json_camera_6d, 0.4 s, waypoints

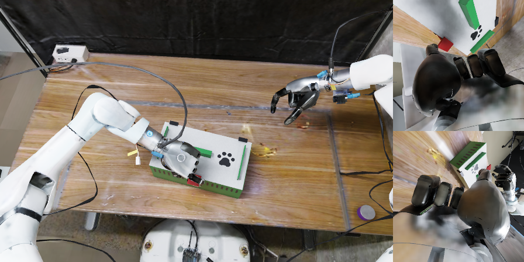R 264 -45 881, -44 83 35, 32 51 -80, 61, tips -34 -126 242, -32 -199 243, -7 -144 142, 13 -146 137, 32 -150 128. L -21 143 906, 22 40 89, 94 15 -30, 57, tips -39 135 234, -40 204 235, -12 153 144, 5 159 133, 24 162 123. Camera 1038, 0 -46 -89
{"right": {"position": [0.264, -0.045, 0.881], "rotation": [0.840, 0.236, 0.489, 0.322, 0.508, -0.799], "gripper": 0.061, "thumb": [-0.034, -0.126, 0.242], "index": [-0.032, -0.199, 0.243], "middle": [-0.007, -0.144, 0.142], "ring": [0.013, -0.146, 0.137], "little": [0.032, -0.150, 0.128]}, "left": {"position": [-0.021, 0.143, 0.906], "rotation": [0.259, -0.903, 0.344, 0.940, 0.154, -0.304], "gripper": 0.057, "thumb": [-0.039, 0.135, 0.234], "index": [-0.040, 0.204, 0.235], "middle": [-0.012, 0.153, 0.144], "ring": [0.005, 0.159, 0.133], "little": [0.024, 0.162, 0.123]}}

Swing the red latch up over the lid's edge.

{"right": {"position": [0.265, -0.045, 0.881], "rotation": [0.840, 0.237, 0.488, 0.321, 0.508, -0.799], "gripper": 0.064, "thumb": [-0.034, -0.127, 0.242], "index": [-0.032, -0.199, 0.243], "middle": [-0.007, -0.144, 0.142], "ring": [0.013, -0.146, 0.137], "little": [0.032, -0.150, 0.128]}, "left": {"position": [-0.098, 0.120, 0.884], "rotation": [0.230, -0.947, 0.225, 0.949, 0.167, -0.265], "gripper": 0.060, "thumb": [-0.039, 0.136, 0.234], "index": [-0.039, 0.204, 0.235], "middle": [-0.012, 0.153, 0.144], "ring": [0.005, 0.159, 0.133], "little": [0.024, 0.162, 0.123]}}
